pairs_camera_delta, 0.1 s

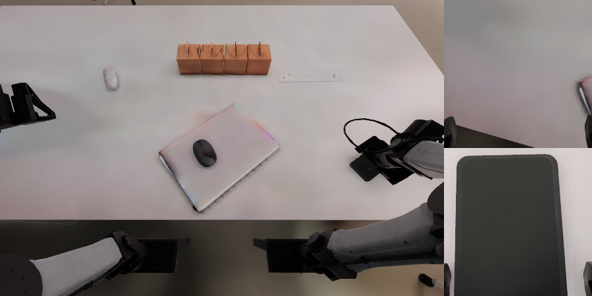R 533 44 606, 46 13 88, 51 77 -39, 98. L -387 -52 337, -12 4 99, 95 -28 12, 98. Camera 583, 0 -43 -90

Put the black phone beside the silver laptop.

R: position x=+1 y=-6 z=+2 rotation rx=+1.5 ry=+0.0 rz=-1.6 | L: position x=+0 y=+0 z=+0 rotation rx=+0.0 ry=-0.1 rz=-0.1
